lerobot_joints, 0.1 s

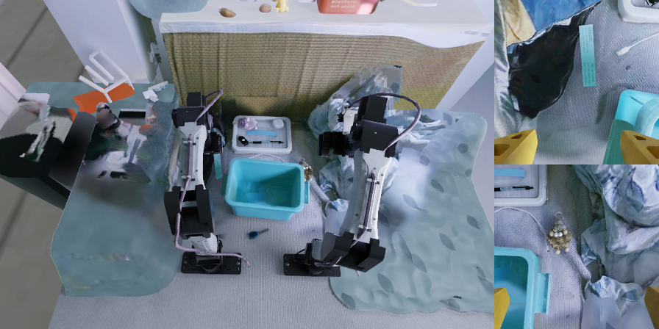R joints -14 76 98 -83 -6 -11, 275 -218 320, 49 0 -87, -1 -100 0, 94. L joints 5 90 90 -76 2 0, 322 194 219, 24 0 -97, 9 -100 3, 57. Camera -188 47 994, 51 1 -86, 2 -100 0
{"right_j1.pos": -13.6, "right_j2.pos": 76.2, "right_j3.pos": 97.7, "right_j4.pos": -82.9, "right_j5.pos": -6.3, "right_j6.pos": -11.2, "right_grip.pos": 100, "left_j1.pos": 5.1, "left_j2.pos": 89.9, "left_j3.pos": 90.1, "left_j4.pos": -76.4, "left_j5.pos": 1.9, "left_j6.pos": -0.4, "left_grip.pos": 60}

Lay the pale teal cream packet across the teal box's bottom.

{"right_j1.pos": -13.6, "right_j2.pos": 76.2, "right_j3.pos": 97.7, "right_j4.pos": -82.9, "right_j5.pos": -6.3, "right_j6.pos": -11.2, "right_grip.pos": 100, "left_j1.pos": 3.5, "left_j2.pos": 94.1, "left_j3.pos": 85.5, "left_j4.pos": -70.4, "left_j5.pos": 1.0, "left_j6.pos": -4.3, "left_grip.pos": 60}
